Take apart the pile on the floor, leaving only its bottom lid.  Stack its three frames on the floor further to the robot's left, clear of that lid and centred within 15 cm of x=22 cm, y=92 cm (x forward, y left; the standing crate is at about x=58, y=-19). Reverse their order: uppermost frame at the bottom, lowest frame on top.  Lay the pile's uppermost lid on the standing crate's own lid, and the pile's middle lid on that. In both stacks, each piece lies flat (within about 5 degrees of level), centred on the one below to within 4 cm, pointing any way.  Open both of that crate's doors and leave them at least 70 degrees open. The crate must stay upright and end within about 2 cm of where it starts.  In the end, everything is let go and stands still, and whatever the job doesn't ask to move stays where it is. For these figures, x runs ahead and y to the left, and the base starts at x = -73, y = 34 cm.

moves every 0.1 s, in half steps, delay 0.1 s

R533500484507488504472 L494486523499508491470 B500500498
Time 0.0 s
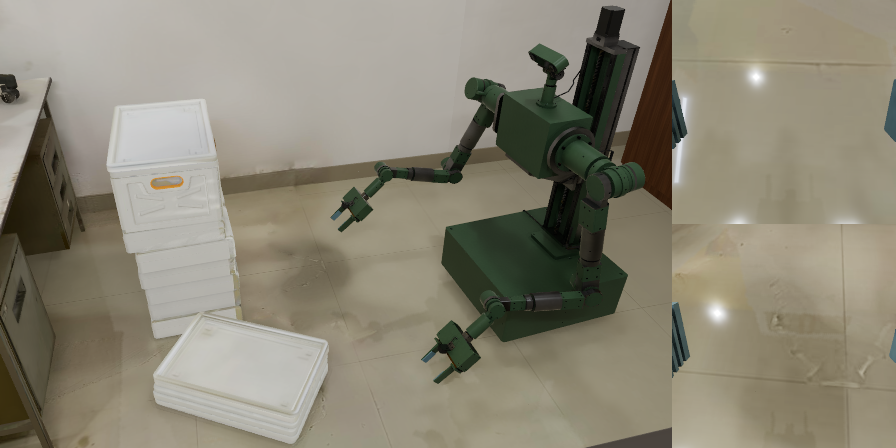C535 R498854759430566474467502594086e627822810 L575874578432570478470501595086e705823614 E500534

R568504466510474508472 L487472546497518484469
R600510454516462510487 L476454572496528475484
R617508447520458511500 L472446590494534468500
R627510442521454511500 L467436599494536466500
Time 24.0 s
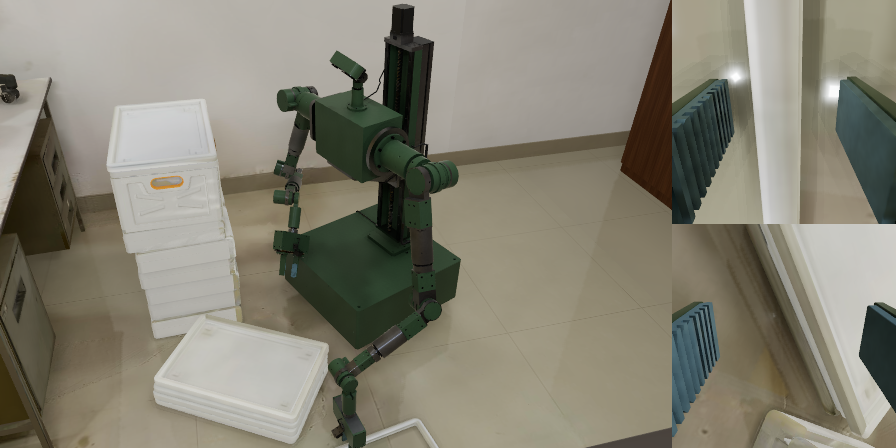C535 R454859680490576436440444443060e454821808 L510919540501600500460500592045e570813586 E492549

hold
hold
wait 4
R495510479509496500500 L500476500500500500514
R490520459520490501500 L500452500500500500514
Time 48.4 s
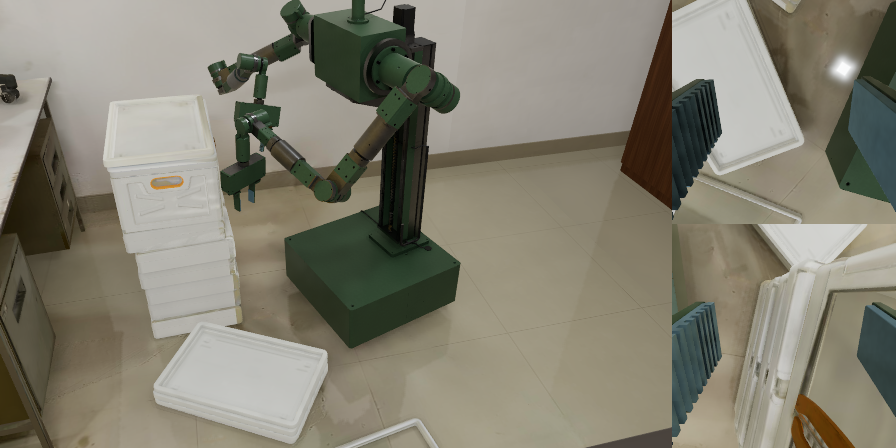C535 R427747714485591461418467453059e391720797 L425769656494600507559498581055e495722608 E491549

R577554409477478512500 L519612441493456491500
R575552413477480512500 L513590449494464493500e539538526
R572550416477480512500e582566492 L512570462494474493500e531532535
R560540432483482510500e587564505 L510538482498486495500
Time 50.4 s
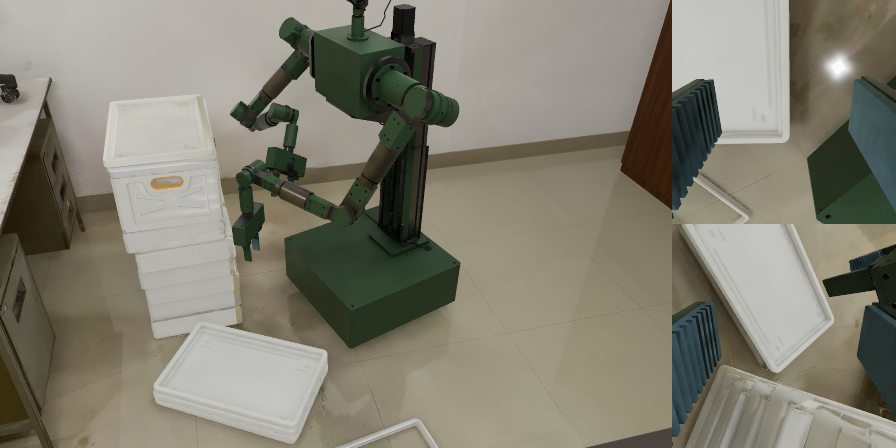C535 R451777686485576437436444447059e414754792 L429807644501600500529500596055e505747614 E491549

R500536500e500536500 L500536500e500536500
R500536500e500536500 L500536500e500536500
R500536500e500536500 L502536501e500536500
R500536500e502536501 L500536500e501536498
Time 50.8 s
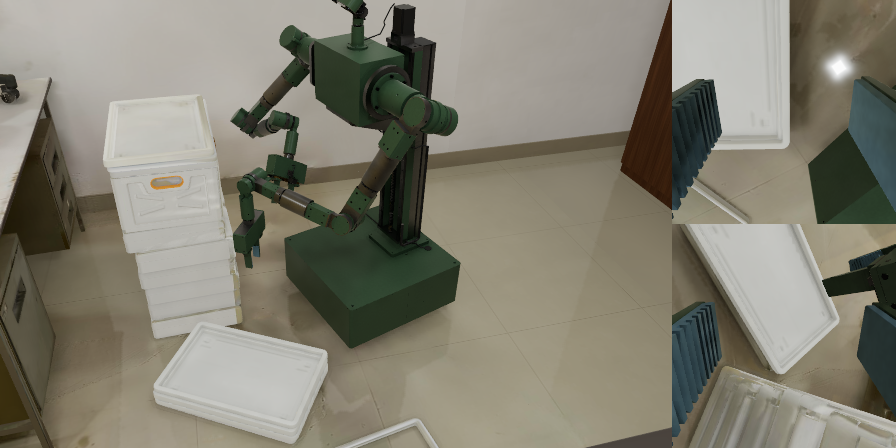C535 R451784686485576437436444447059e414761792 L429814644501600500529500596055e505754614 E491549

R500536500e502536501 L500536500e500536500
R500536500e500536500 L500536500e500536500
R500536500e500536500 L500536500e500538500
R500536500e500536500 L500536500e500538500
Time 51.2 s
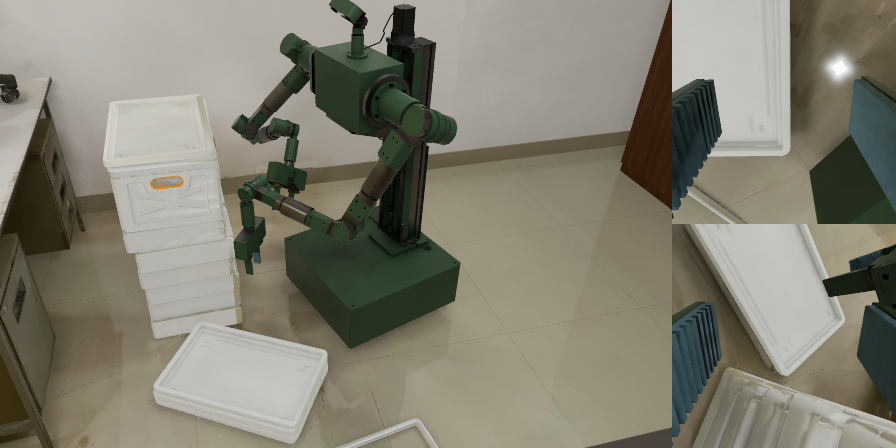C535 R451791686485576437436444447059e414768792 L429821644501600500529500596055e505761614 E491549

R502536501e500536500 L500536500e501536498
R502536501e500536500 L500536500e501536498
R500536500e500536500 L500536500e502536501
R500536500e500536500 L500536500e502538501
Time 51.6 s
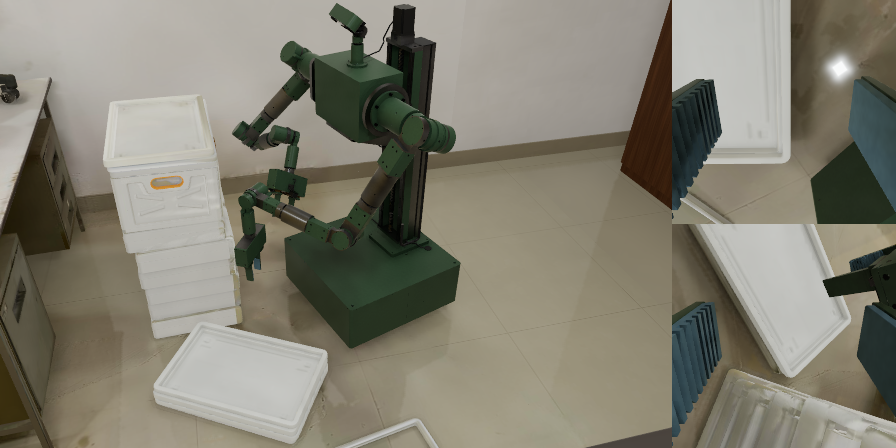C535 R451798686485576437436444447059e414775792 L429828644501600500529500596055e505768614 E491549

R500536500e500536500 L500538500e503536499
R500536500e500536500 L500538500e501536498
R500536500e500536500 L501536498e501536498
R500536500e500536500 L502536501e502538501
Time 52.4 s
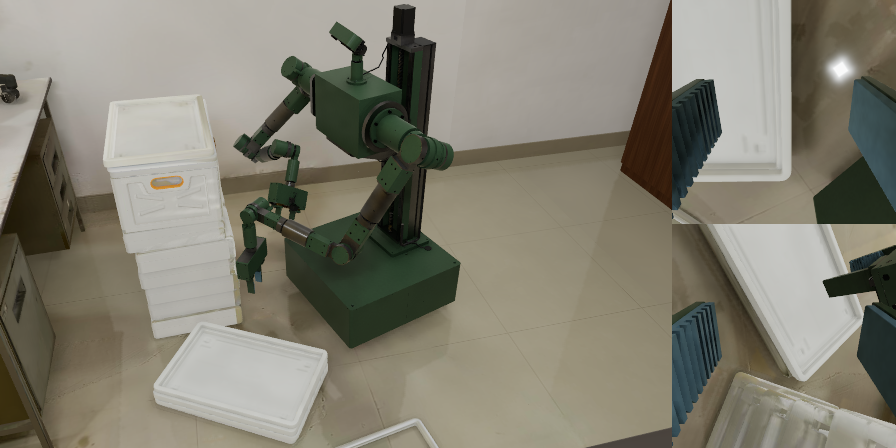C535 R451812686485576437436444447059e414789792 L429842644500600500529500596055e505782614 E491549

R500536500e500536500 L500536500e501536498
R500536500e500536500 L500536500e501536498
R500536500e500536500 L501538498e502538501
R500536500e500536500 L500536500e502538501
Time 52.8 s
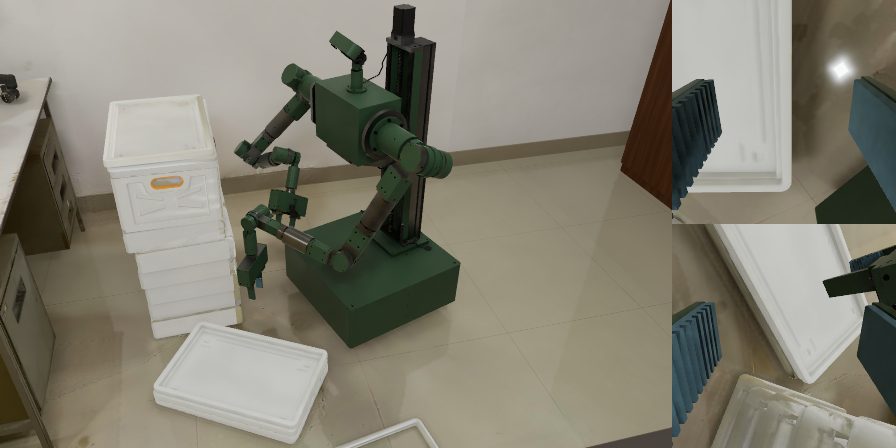C535 R451819686485576437436444447059e414796792 L429849644500600500529500596055e505789614 E491549

R500536500e500536500 L502536501e500536500
R500536500e500536500 L502536501e501536498
R500536500e500536500 L500536500e500536500
R500536500e500536500 L500538500e500536500
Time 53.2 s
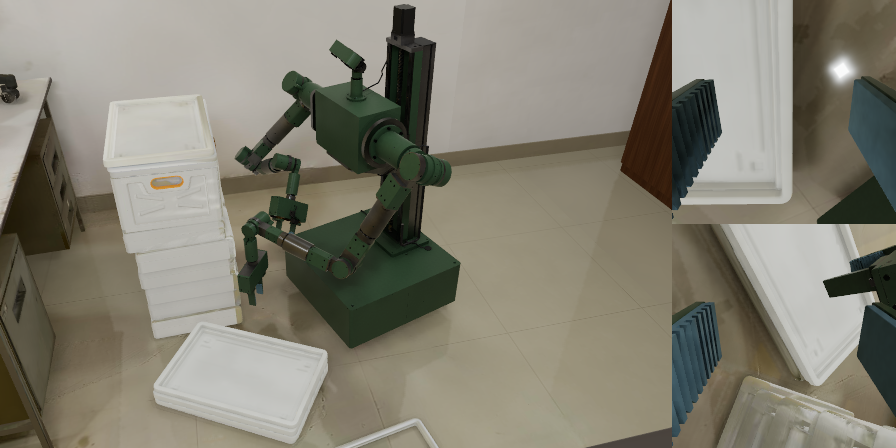C535 R451826686485576437436444447059e414803792 L429856644500600500529500596055e505796614 E491549

R500536500e500536500 L500538500e502536501
R500536500e500536500 L500536500e502536501
R500536500e500536500 L501536498e501536498
R500536500e500536500 L501536498e501538498
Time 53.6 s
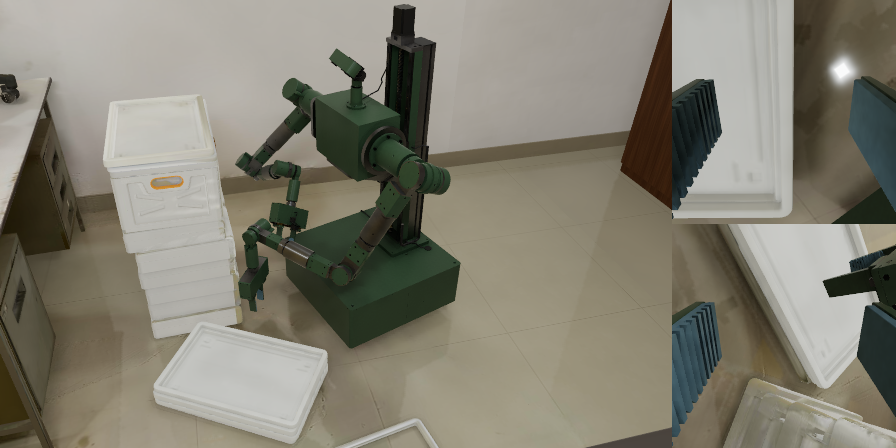C535 R451833686485576437436444447059e414810792 L429863644500600500529500596055e505803614 E491549

R500536500e500536500 L500536500e500538500
R500536500e500536500 L502538501e502536501
R500536500e499536502 L502536501e500536500
R500536500e500536500 L500536500e500536500
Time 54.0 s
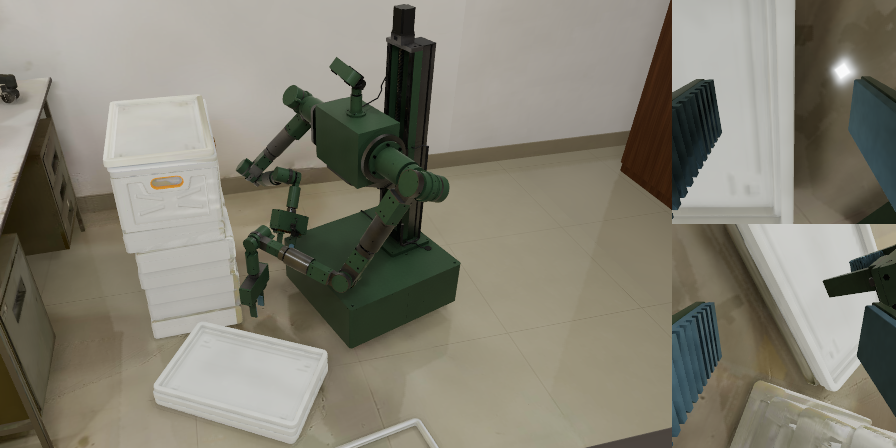C535 R451840686485576437436444447059e414817792 L429870644500600500529500596055e505810614 E491549

R500536500e500536500 L500536500e500536500
R500536500e500536500 L500536500e500536500
R500536500e500536500 L500536500e500536500
R500536500e500536500 L500536500e500536500
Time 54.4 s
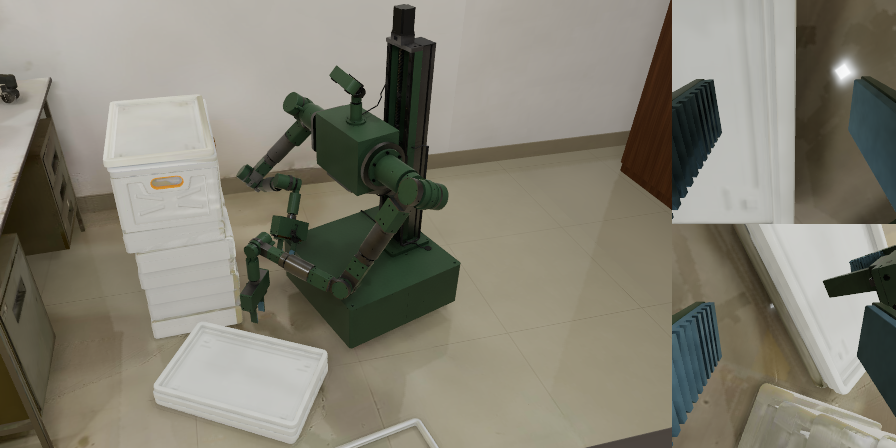C535 R451847686485576437436444447059e414824792 L429877644500600500529500596055e505817614 E491549

R500536500e500536500 L500538500e502538501
R500536500e500536500 L500538500e500538500
R500524500e500524500 L500524500e501524498
R500514500e502512501 L500512500e501512498
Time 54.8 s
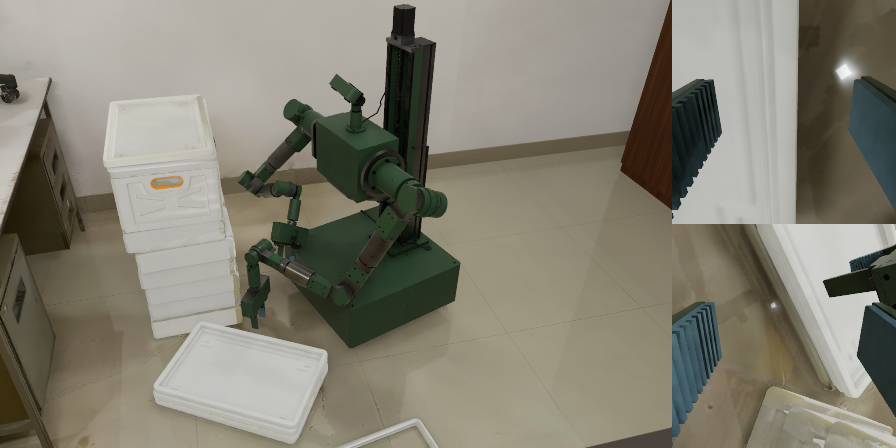C535 R451854686485576437436444447059e414831792 L429883644500600500529500596055e505824614 E491549

R500506500e500506500 L500506500e500508500
R500506500e499508497 L500506500e500508500
R500506500e499510497 L502506501e501510498
R500506500e499512497 L500504500e499512497
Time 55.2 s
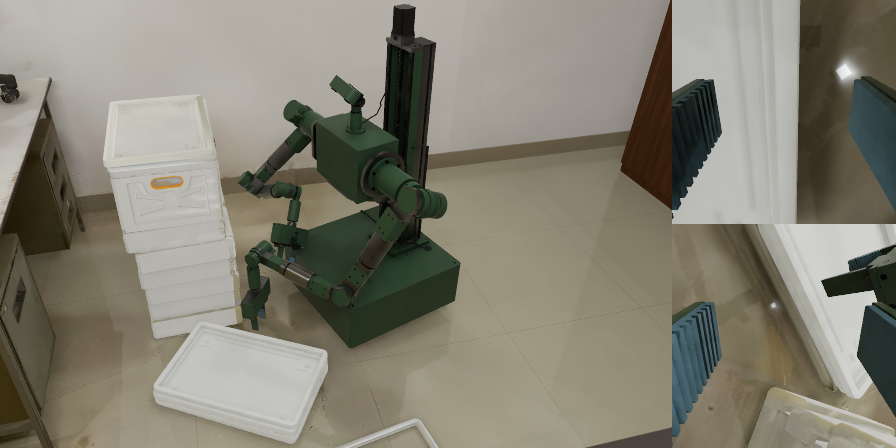C535 R450855685485576437436444448059e415832792 L429885644501600500529500596055e505825615 E491549

R500506500e501510498 L500506500e500510500
R500504500e500506500 L500506500e500506500
R500506500e499508497 L500506500e501508498
R500506500e499510497 L500506500e499510497
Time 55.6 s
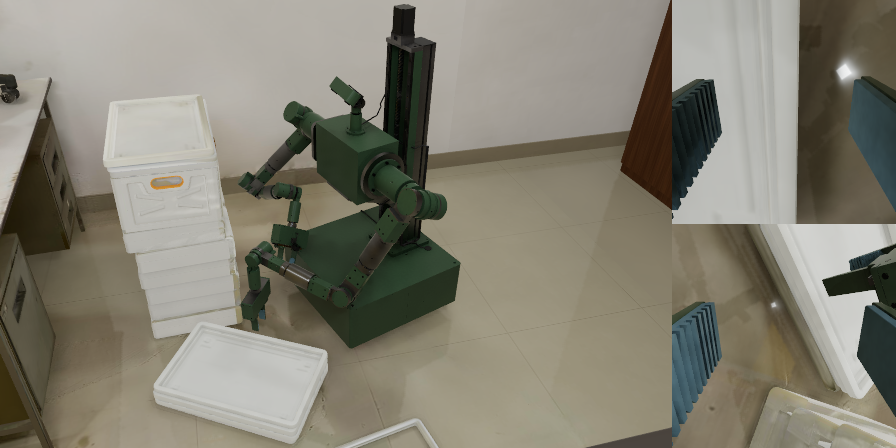C535 R450856686485576437436444448059e415833792 L429886644501600500529500596055e505826615 E491549

R500506500e498512495 L500506500e499512497
R500508500e498510499 L500508500e500510500
R500506500e500506500 L500504500e500508500
R500506500e498508499 L500504500e500508500
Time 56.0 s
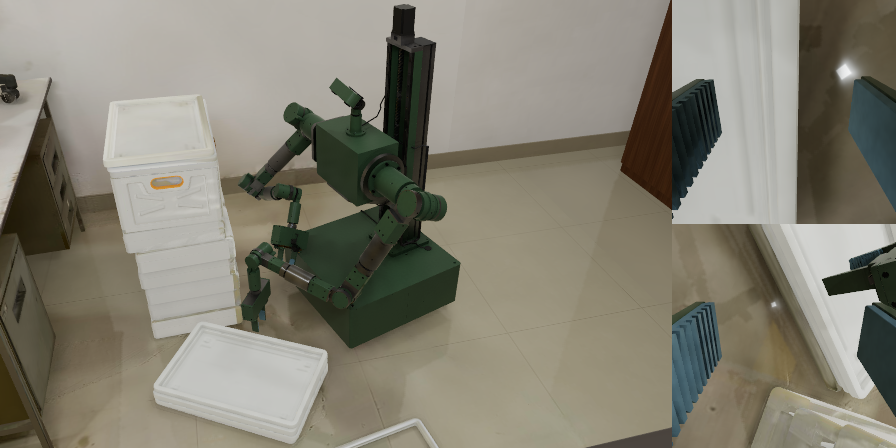C535 R450857686485576437436444448059e415834792 L429887644501600500529500596055e505827615 E491549

R500506500e499510497 L500506500e499510497
R500506500e500512496 L500506500e499512497
R500508500e499510497 L500508500e500510500
Re500504500 Le500504500
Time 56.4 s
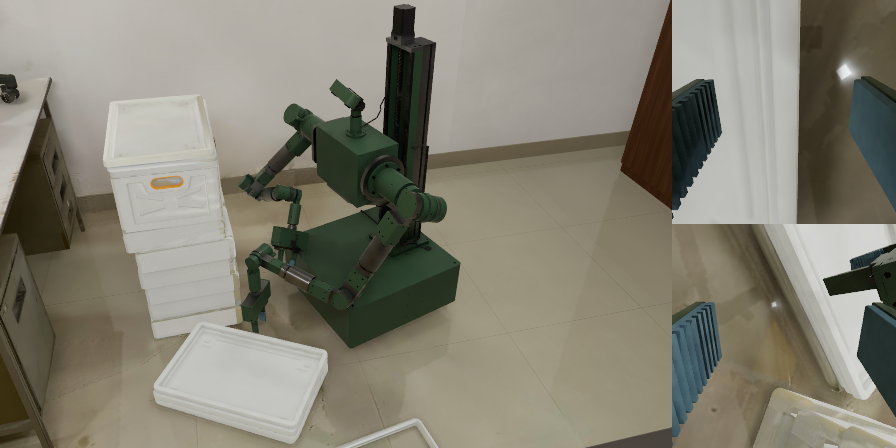C535 R450858686485576437436444447059e415835792 L429888644501600500529500596055e505828615 E491549

Re499504497 Le499504497
Re499504497 Le499504497
Re499504497 Le500504500
Re499504497 Le500504500
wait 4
L499520502
L499540502
L501556503
L501562503e516516524
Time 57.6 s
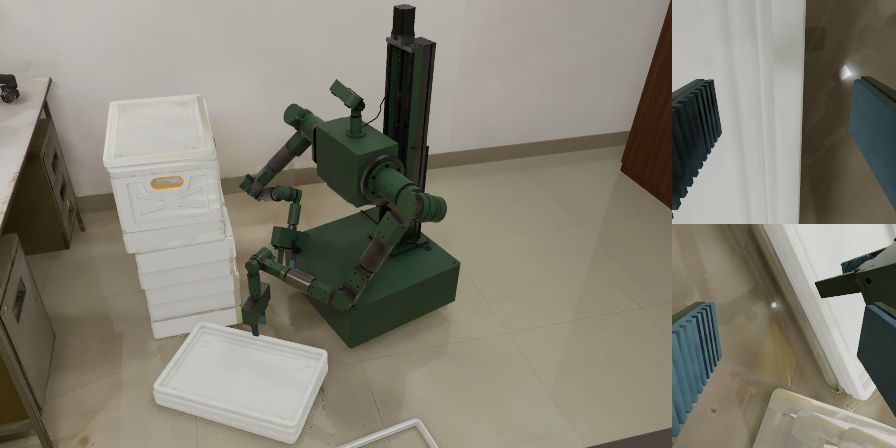C535 R450858686485576437436444447059e415835792 L429893644500600500528500596055e506829615 E491549

L501556503e514516528
L502550505
L501526503500500500460
L502508501500500500460
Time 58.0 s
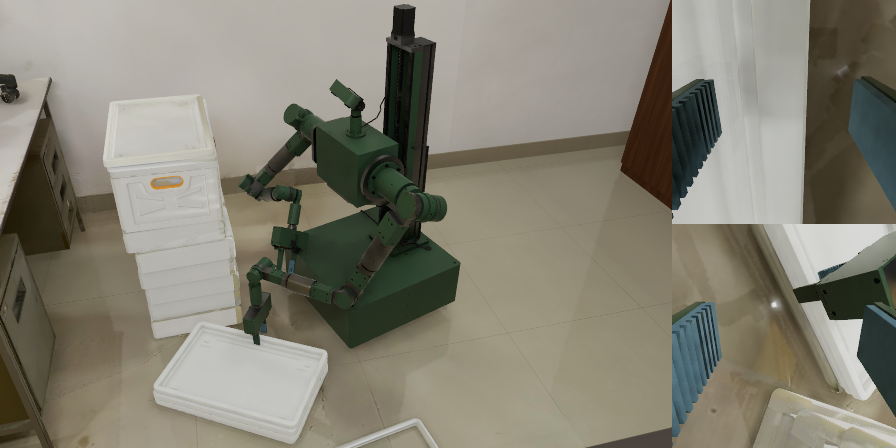C535 R450858686485576437436444447059e415835792 L429904644501600500529500596048e508831619 E491549

L500502500500500500460
L500500500500500500479
L500500500500500500482
L500500500500500500482
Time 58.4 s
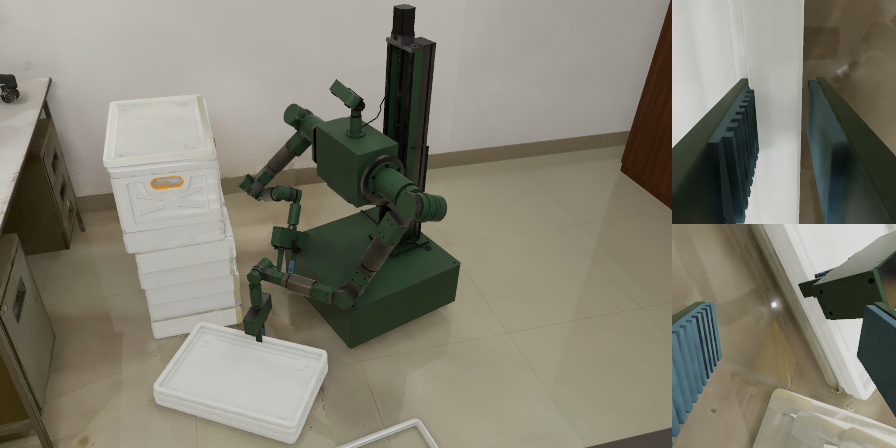C535 R450858686485576437436444447059e415835792 L429905644501600500529500596019e508831619 E491549

L500500500500500500482
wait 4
L500480500
L500458500
L513436480499496502490
L528422460499494502490
L555456428500486500490
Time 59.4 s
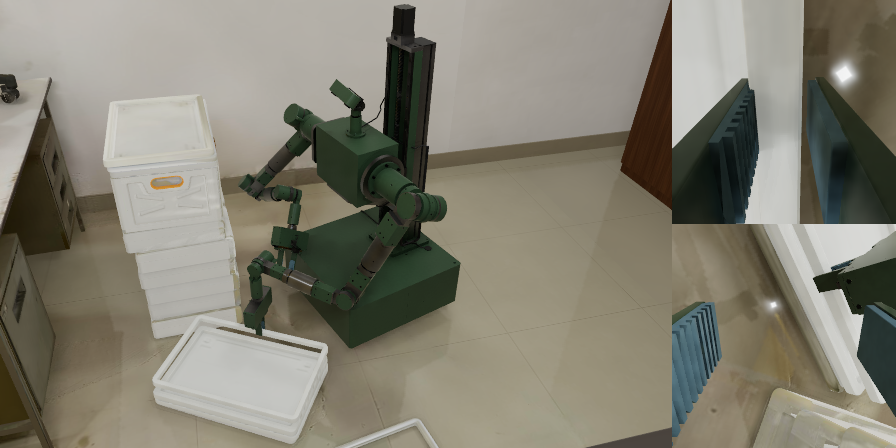C535 R450858686485576437436444448059e415835793 L430894643500600500528500596019e510832617 E491549

L574490405500482500490e576536455
L584506392499480497490e588536453
L582506396501480498490
L580506395500480500490
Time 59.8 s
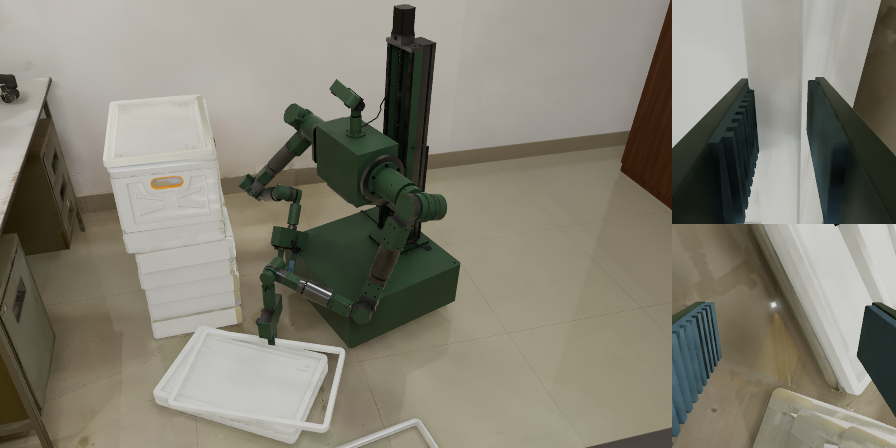C535 R450858686485576437436444448059e415835793 L445890624500600501516499599019e524837607 E491549

L582506396500480500490
L582506396500480500490
L583506394498480499490
L583506394498480499490
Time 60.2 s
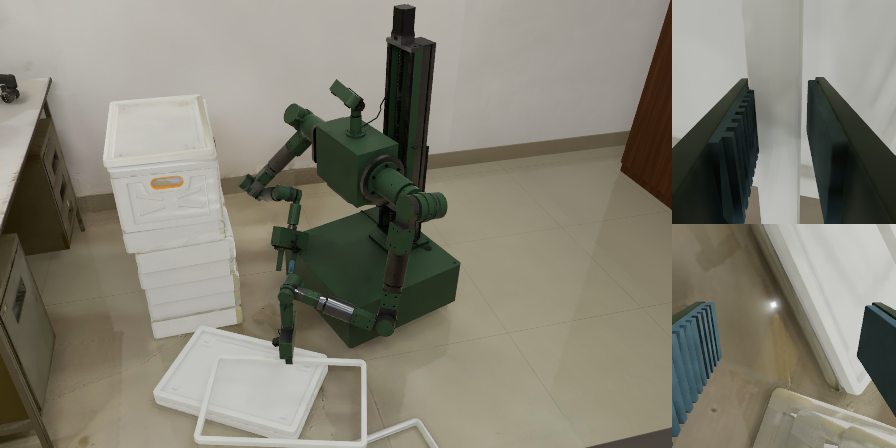C535 R450858686485576437436444448059e415835793 L461891602499600501501499600019e542840596 E491549

L580504395500480500490
L579504397500480500490
L582504396501480498490
L582504396501480498490
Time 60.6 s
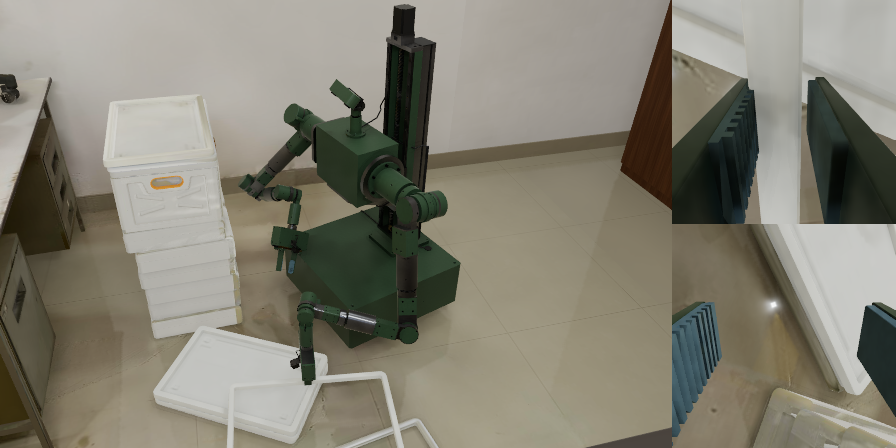C535 R450858686485576437436444448059e415835793 L478891580500600501486499599019e558839587 E491549

L580504395500480500490
L580504395498480499490
L582504396498480499490
L578514401500482500490
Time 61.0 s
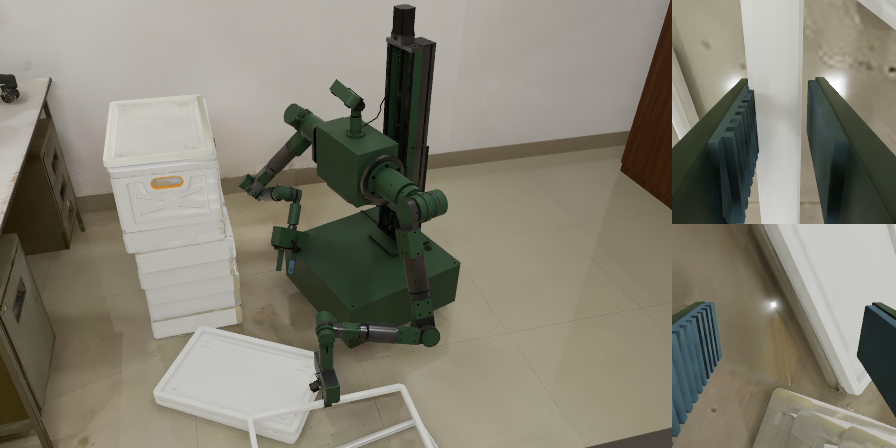C535 R450858686485576437436444448059e415835793 L494892558500600501471499596019e573835581 E491549

L574522405500482500490
L551552437500488500490
L529578464500494500490
L512572488
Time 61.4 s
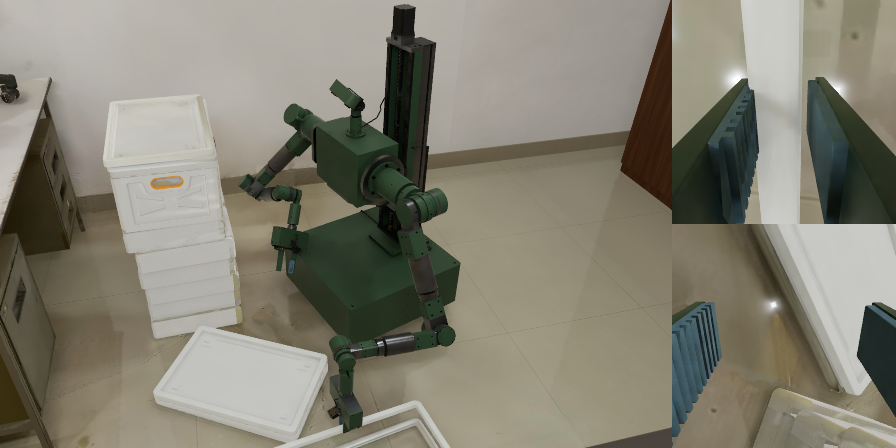C535 R450858686485576437436444448059e415835793 L507900541499600500461500592019e582832578 E491549

L503554497
L500528500
L500508500
hold
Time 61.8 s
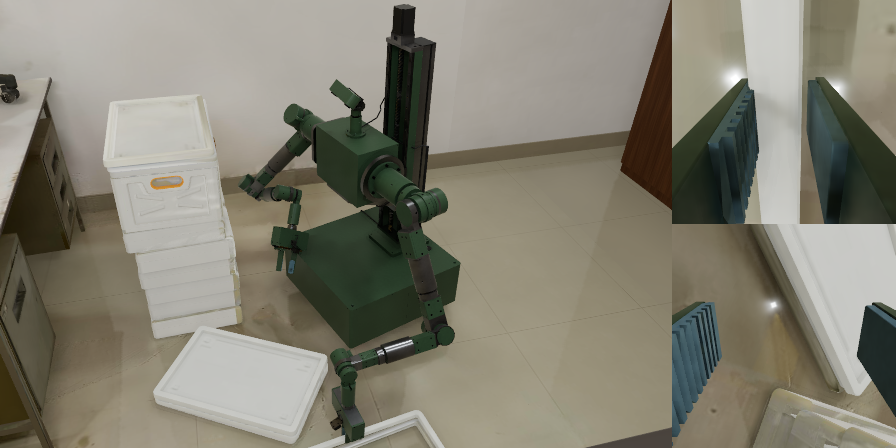C535 R450858686485576437436444448059e415835792 L509909541500600501461499592019e582833580 E491549

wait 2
L502510501
L501520503
L501522503499498497490
L502522501
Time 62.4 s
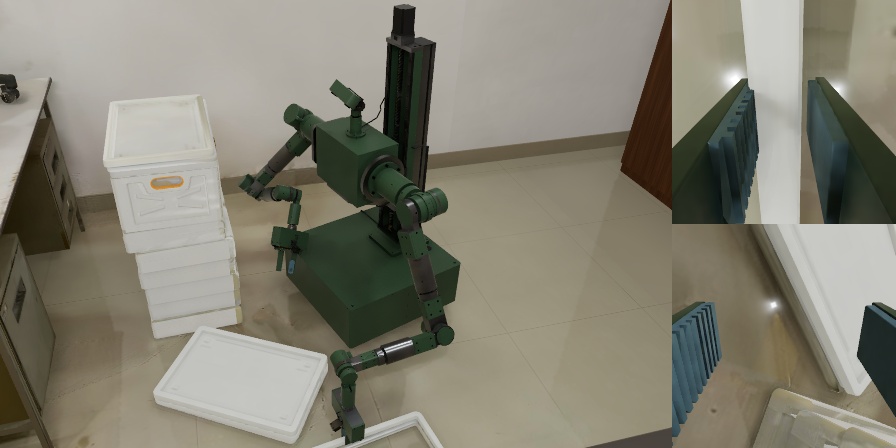C535 R450858686485576437436444448059e415835792 L509911540500600500460500592019e581834581 E491549

L502514501500500500526
L500504500500500500526
L500500500500500500518
hold
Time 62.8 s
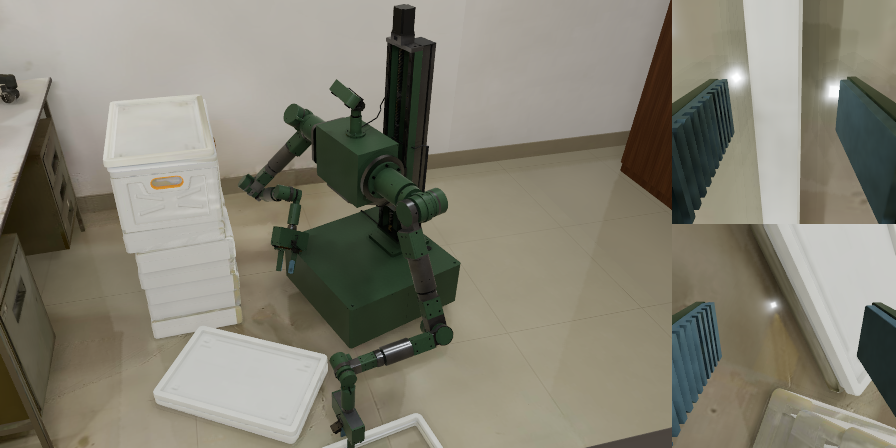C535 R450858686485576437436444448059e415835792 L509914541501600500460500592045e581834581 E491549

hold
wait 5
R500510476507496499500 L500480500500500500514
R497522451515490500500 L500458500500500500514
R496530429522486501500e526512415 L498426506
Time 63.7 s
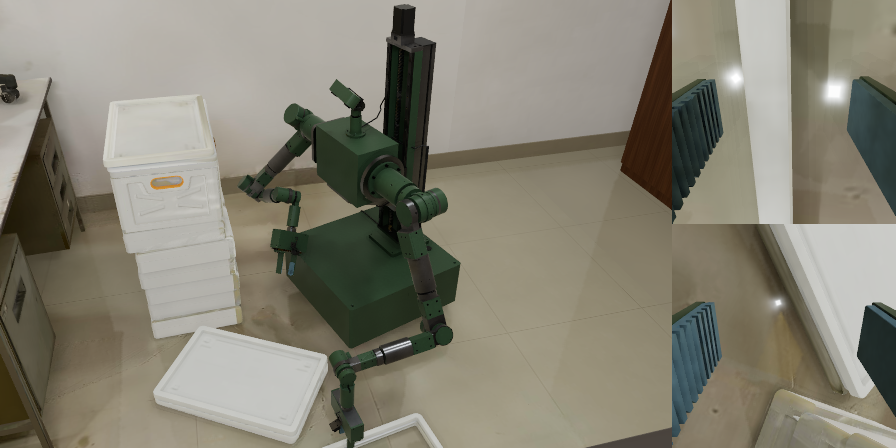C535 R450860683486579440437446444059e415835788 L508911541500600500461500592056e581834581 E491549

R494534417524484500500e539514406 L497404507
R498536414525484498500 L483418545500512504500
R496534413527484499500 L469442582500522509500
R494534413526484500500e531484389 L464476609500526511500
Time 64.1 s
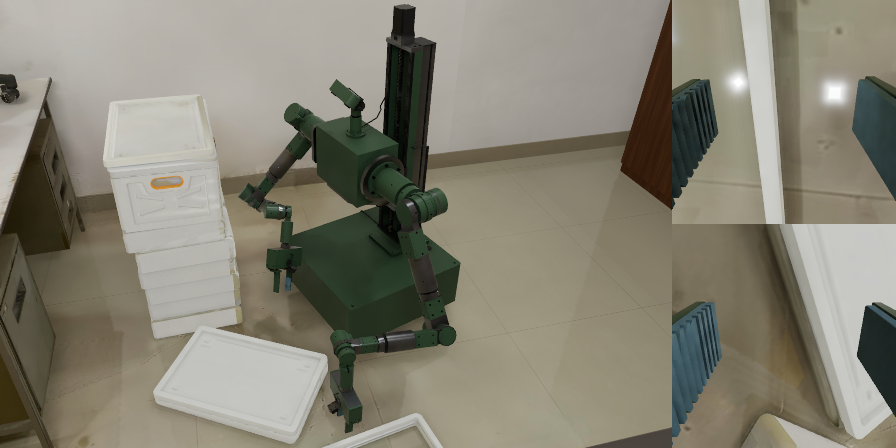C535 R448868666492588454445458428059e419835768 L506894547498600500465500594059e583833580 E491549

R494534413526484500500e544486393 L461496616500526511500
R485538424527484499500 L461502620500526511500
R473538432529482499500 L459502620500526511500
R453540453529482499500e514462421 L459502620500526511500
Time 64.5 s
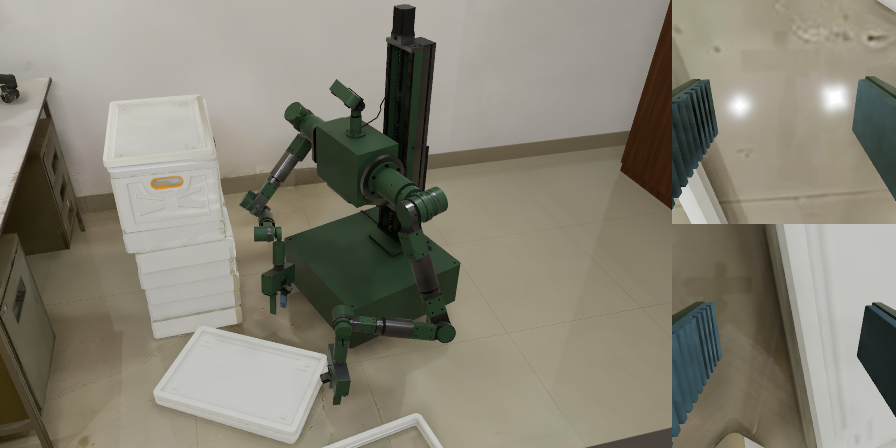C535 R445876650497596473455474415059e423829746 L497892571490600500484498599059e584837588 E491549

R442538468526484500500e517468435 L457502619500528511500
R437538486524488500500 L459502620502528512500
R434534491522486501500 L459502620502526512500
R441544496517488501500 L459502620500526511500
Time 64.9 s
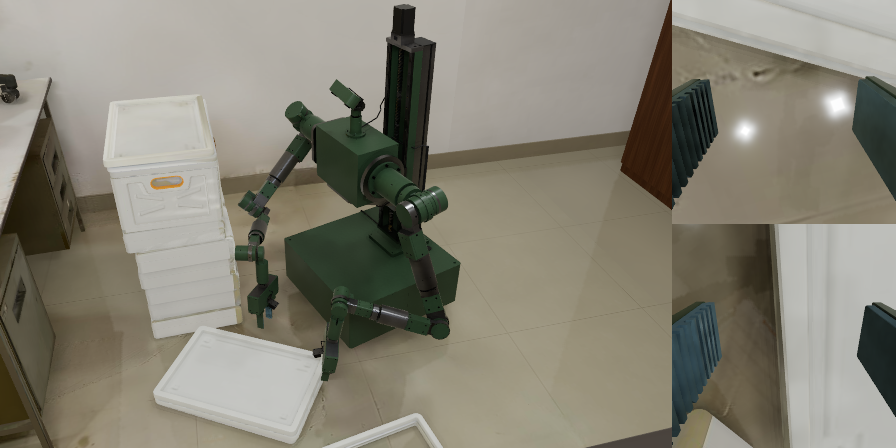C535 R432885644499600492466492406059e425822733 L489892596482598503504498600059e582842596 E491549

R451552496513492499500e521484468 L457500619500528511500
R470552498509496500500e529498478 L460504611500526511500
R492550499 L464506604500524511500
R500528500 L477520568499514506500
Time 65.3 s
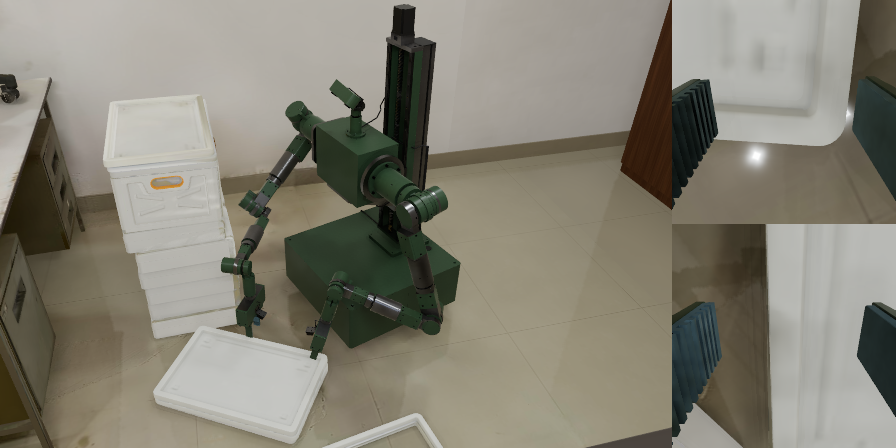C535 R423895643499600500470500404059e427818727 L480892620475597507524499597059e578845604 E491549

R500508500 L487532534501506503500
L494520513
L498506504
hold
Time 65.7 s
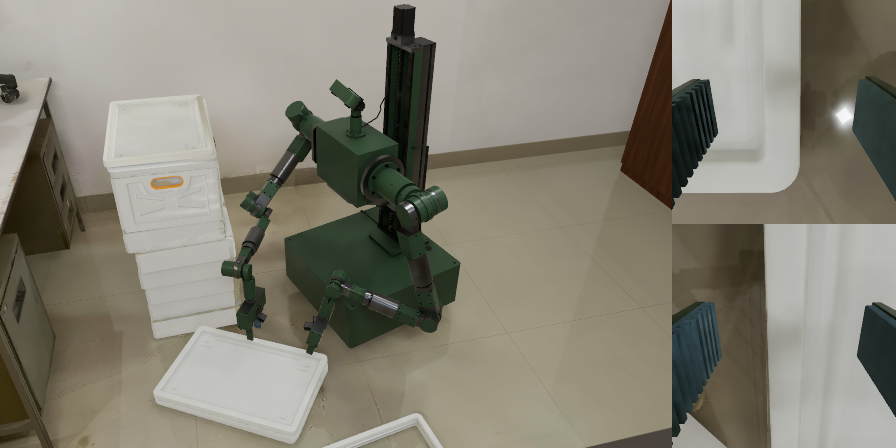C535 R423897643500600500470500404059e428818726 L478897627474596509529499596059e577846608 E491549

hold
R502516501 L502514501
R502530501 L503530499500502500500
R504538502 L505540498
R504542500 L505542498500502500500
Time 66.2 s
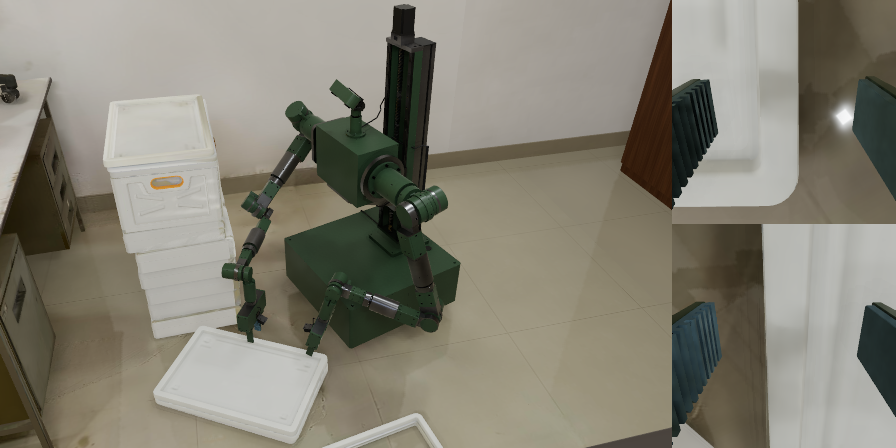C535 R423901643500600500470500404059e429818726 L478900628473596509529499596059e578846608 E491549

R503534499 L503534499
R502524501 L501526498
R502518501e517506496 L500518500
R500514500e517506496 L502514501
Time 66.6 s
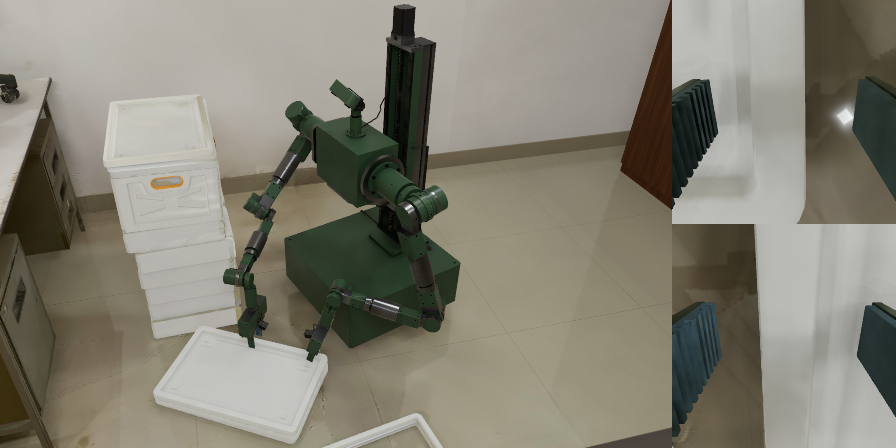C535 R424907644499600500471500404059e432819725 L478907627474596509530499595059e579846608 E491549

R503508499500502500460 L502508501498502499460
R500504500500502500460 L500504500500502500460
R500502500500500500460 L500502500500500500460
R500500500500500500476 L501500498500500500475
